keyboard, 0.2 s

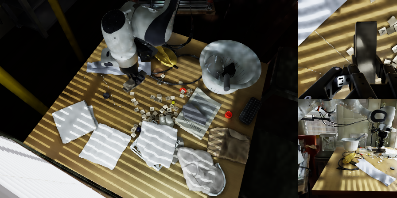R -61 708 450, 10 99 7, 72 -3 -69, 32. Camera 834, 0 89 45, 100 0 0

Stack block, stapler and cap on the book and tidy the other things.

> d21 r6 s9 e8 x32
